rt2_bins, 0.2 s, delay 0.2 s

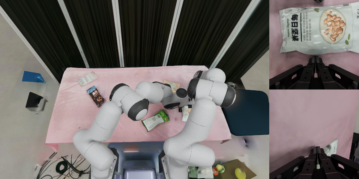R 388 -478 24, -61 27 -75, -77 3 64, 1. L 400 -329 27, 15 -21 -97, -98 5 -17, 1. Camera -148 16 1190, 52 2 -85, 3 -100 -1

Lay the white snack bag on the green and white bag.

0 127 131 129 128 128 128 255 128 124 128 128 128 128 254
